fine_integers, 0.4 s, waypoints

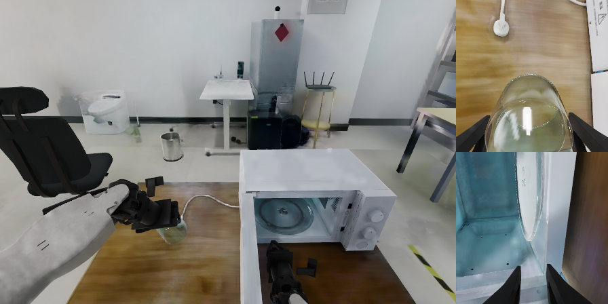R 633 -89 79, 98 0 -22, -22 0 -98, 24. L 624 234 204, 50 -23 -83, -5 -97 24, 69. Base. Camera 148 60 692, 88 -1 -48, -1 -100 0
63334,-8939,7948,-13640,13738,-10991,2352,62350,23399,20379,27954,199,7650,6920,0,0,0

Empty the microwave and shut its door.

63388,-9098,7989,-13625,13747,-11017,2299,62206,22450,15699,29042,-334,5953,5376,0,0,-2
